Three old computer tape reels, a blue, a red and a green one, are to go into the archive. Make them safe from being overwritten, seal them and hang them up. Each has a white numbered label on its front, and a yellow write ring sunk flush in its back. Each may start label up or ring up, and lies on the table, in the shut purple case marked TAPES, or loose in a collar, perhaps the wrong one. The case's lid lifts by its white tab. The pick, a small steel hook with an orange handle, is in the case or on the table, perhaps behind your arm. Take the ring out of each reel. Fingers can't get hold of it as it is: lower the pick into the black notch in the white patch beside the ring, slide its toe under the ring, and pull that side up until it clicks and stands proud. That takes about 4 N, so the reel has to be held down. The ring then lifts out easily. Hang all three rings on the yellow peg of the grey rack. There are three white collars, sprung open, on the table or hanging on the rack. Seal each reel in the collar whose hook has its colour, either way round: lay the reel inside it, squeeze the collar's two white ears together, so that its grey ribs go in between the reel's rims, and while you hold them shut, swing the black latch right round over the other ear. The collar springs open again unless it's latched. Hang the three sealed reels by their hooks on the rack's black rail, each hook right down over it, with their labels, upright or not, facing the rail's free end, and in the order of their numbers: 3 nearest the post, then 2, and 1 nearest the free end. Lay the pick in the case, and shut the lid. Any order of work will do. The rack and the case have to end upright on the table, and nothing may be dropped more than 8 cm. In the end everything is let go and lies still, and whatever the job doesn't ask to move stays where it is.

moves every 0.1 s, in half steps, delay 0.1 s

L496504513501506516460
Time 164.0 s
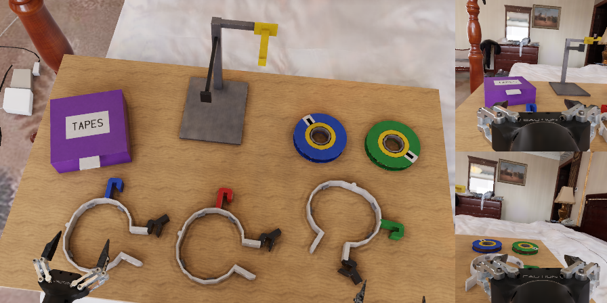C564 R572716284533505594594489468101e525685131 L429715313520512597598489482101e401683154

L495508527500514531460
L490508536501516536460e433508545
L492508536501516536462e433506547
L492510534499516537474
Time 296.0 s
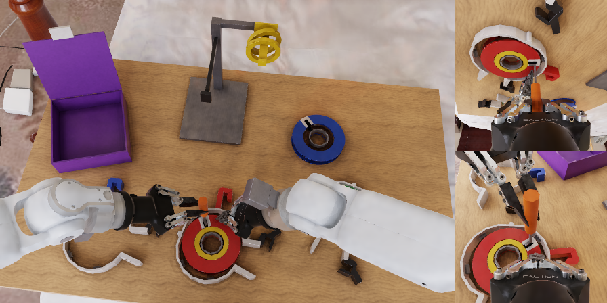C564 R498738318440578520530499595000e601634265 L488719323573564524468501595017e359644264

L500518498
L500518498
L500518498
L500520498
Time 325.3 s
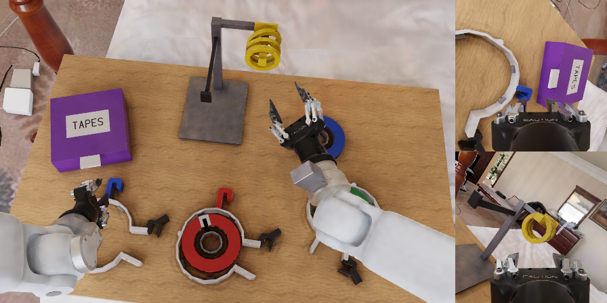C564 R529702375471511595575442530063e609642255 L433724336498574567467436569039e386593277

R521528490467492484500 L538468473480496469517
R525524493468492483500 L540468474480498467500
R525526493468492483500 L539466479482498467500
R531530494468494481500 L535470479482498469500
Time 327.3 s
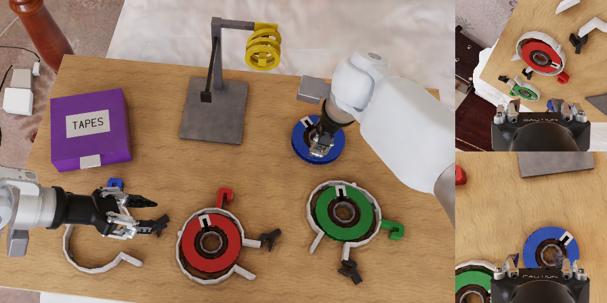C564 R553727360489598516531488594063e579617279 L469700312580559511458541581059e354616246

R512510498489498494500 L513490492494502489500e489536496
R508512501491496494500 L513490494492502489500
R513512502491498494500 L511490494494500491500
R510512500491498494500 L509492494494500491500
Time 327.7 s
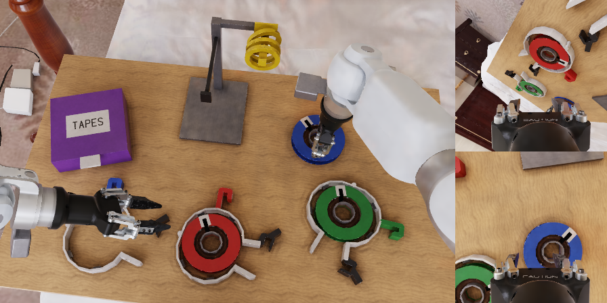C564 R555729360492599508529494595063e574619282 L472698310584554508461548579059e353620246

R511510502491498494500 L513492492494502489500
R506506501493498495500 L507496495497502492500
R505502505
R503500504
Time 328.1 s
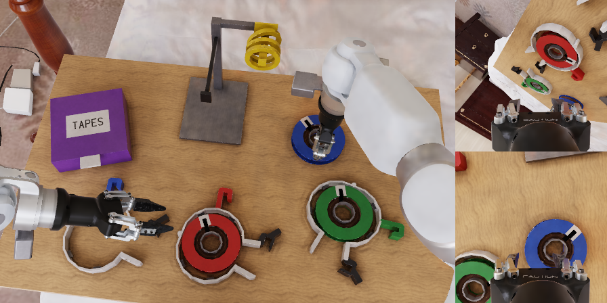C564 R556730360496600502528499596063e569622285 L473697309587550506465552578059e353621247

hold
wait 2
R498516500
R494528501500498500500
R492528499
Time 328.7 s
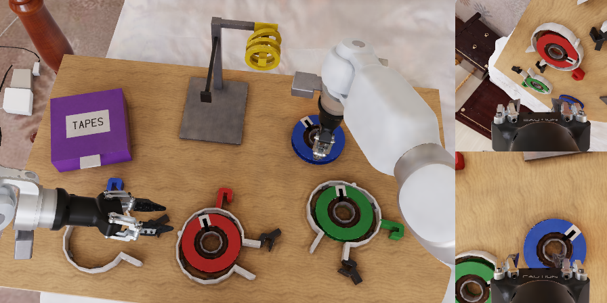C564 R556732360496600502528499596063e568623285 L473697309587549506465552578059e353621247

R496520501
R500516502
R500516502e510516498
R498516502502498500500e510518498
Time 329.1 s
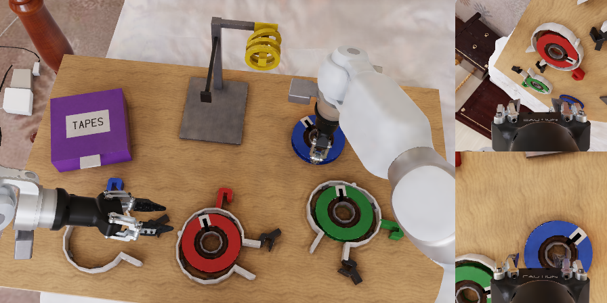C564 R555737360497600502527499596063e568626286 L473697309587549506465552578059e353621247

R496514501
R498510500
R498508500
R498508502
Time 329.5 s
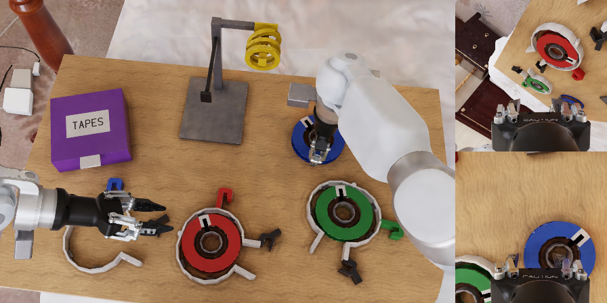C564 R555739360496600503526498596063e568629286 L473697309587549506465552578059e353621247

R498504502500500502460
R498502502500500502460
R498498502500500500460
R498500500500500500460
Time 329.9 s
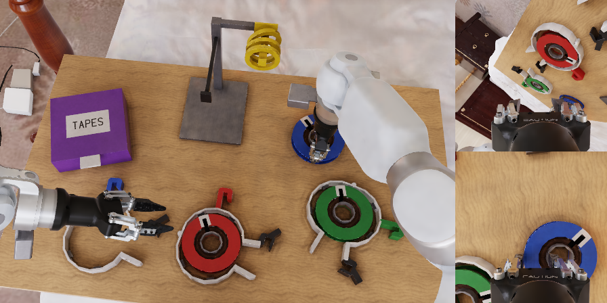C564 R555740360496600503526498597043e568630286 L473697309587549506465552578059e353621247

R498498500500500500460
R500498500500500500460
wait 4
R498470498 L502498502491494496505
R497440496500500502490 L505496503482488493505
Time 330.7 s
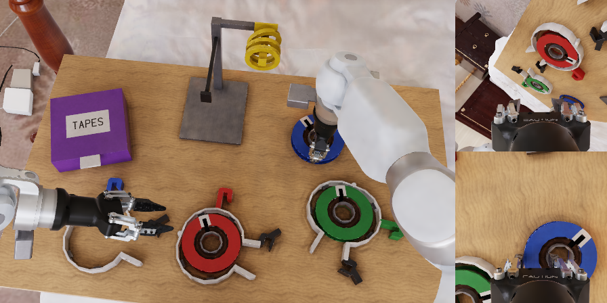C564 R555739360496600502526499597043e569629286 L474697309587548506465554577059e353622247

R498422500503500504490 L505498503479488494500
R498452500 L504500501487494496500
R476470480505498515490 L505502503487490496500
R459474457505496528490 L507498503478484492500
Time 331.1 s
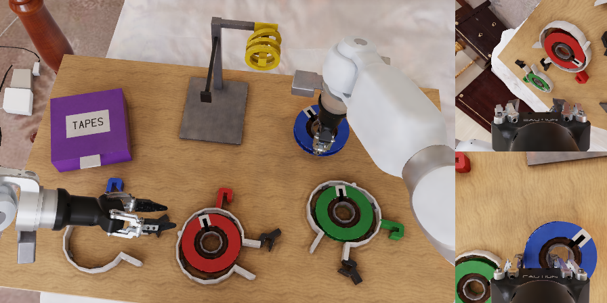C564 R554729359493600504526498597043e573622283 L475695310589545507462564567063e353622247

R469474463504498524490e570484459 L506498497480490493500
R461476463507496525490e567494457 L506500499480490493500
R451476454508496531490 L507498503474484493500
R466480461504496524490 L506500499480488493500
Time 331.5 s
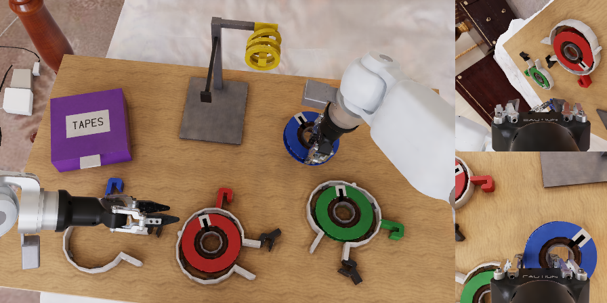C564 R548725351474596508525499597043e586619275 L477694311591541510460575552063e353624247

R463478462504496524490 L508498497480490493500
R451472456508496531490 L508498501474486491500
R467478463506498523490 L506500497480490493500e497510496
R465478462506496523490 L506500497481492495500e498508498
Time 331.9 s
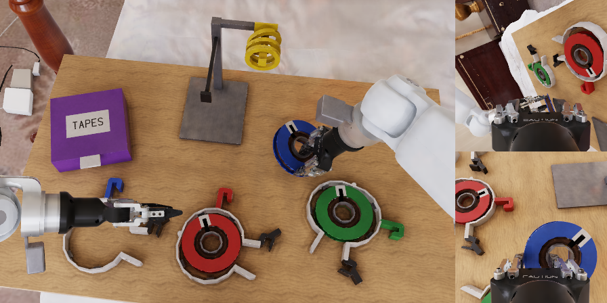C564 R542722344458590511523499597043e597619266 L478692311592537512461584537063e353624247

R451472456508494531490 L510494500474488493500
R469480463504498524490 L508498499480490493500
R466482459504498524490e539530458 L508500497480492493500
R453472456508496531490e544536449 L508498499474490491500
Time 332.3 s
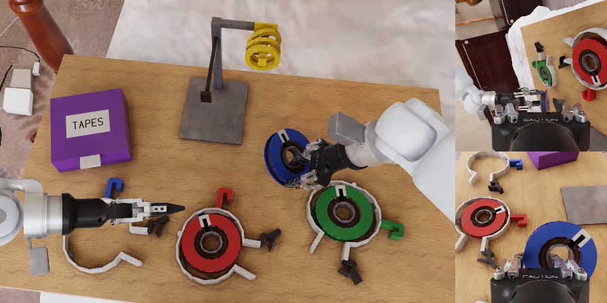C564 R536719336444582513521499598043e605621258 L480691312593535514463590522063e352626247

R466482461504496524490 L508500497481494495500
R465482462504496524490 L508500499479494496500
R455472455508496531490 L510496498472492491500
R468482461504498524490 L508500497479494494500
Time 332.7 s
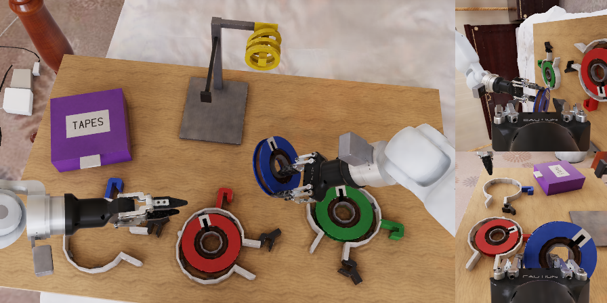C564 R527714327427567515518498598043e613627249 L482689313594531515469595501063e354623249

R466480461504498524490 L506500501479496494500
R456470457508496531490 L508496501472494491500
R466482461504498524490 L506498501479496496500
R466482461504498524490e515534471 L508500499479498496500e515476524
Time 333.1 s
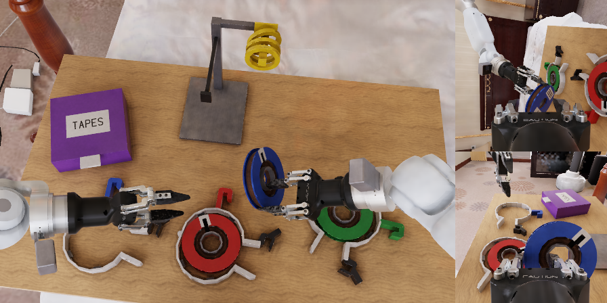C564 R520711319416552516516497599043e617632242 L483688313595527514475595483063e355621252

R457470455508496531490e516540467 L509496502472496491500
R469482463504498524490 L506500501479498494500
R467482463504498524490 L506500501479500494500
R459470457508498531490 L511494502472498491500
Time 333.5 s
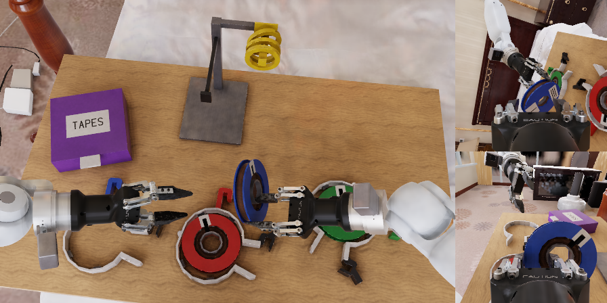C564 R513708312408535516515496599043e620638236 L485687314596524512481592467063e358617257

R468482459504498524490 L507498503480498493500
R469482463504496522490 L506500499480500493500
R467476465505496526490 L506496501476500492500
R469480463504498524490 L506498501479500494500
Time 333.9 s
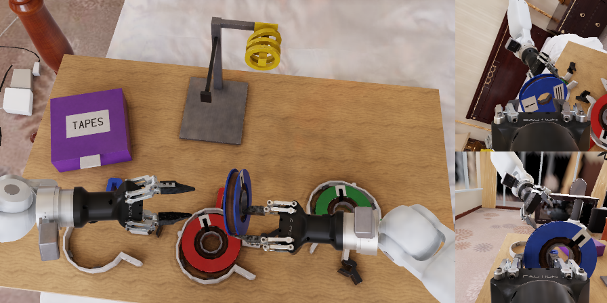C564 R505704304403517514513494599043e620642234 L486685315598520510487586451063e361615261

R482490479502500512490 L504502501487500498500
R485490482502498510490 L504502499489500498500e498510502
R483488485502500512490e501526492 L504498499489500496500e494516499
R482488481502500512490e500530490 L504496499489500496500
